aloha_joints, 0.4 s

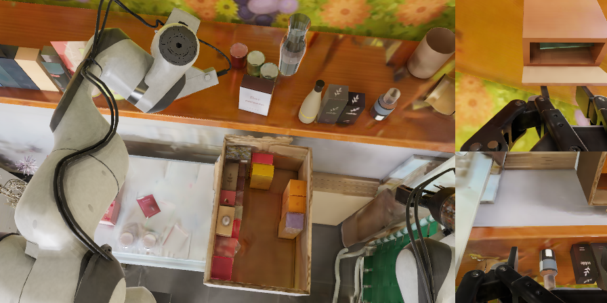R joints -3 -64 -7 -161 -4 127 -8, 348 -359 534, 49 1 -87, 1 100 1, 88. L joints 21 -3 -29 -119 31 141 -59, 644 272 515, 49 29 -82, -50 87 1, 36. Camera 68 37 1350, 37 4 -93, 12 -99 0
[0.369, -0.055, -0.499, -2.076, 0.533, 2.459, -1.024, 0.41, -0.059, -1.110, -0.130, -2.817, -0.063, 2.223, -0.136, 1.00]

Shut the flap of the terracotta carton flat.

[0.367, -0.109, -0.502, -2.213, 0.563, 2.551, -1.093, 0.41, -0.059, -1.110, -0.130, -2.817, -0.063, 2.223, -0.136, 1.00]
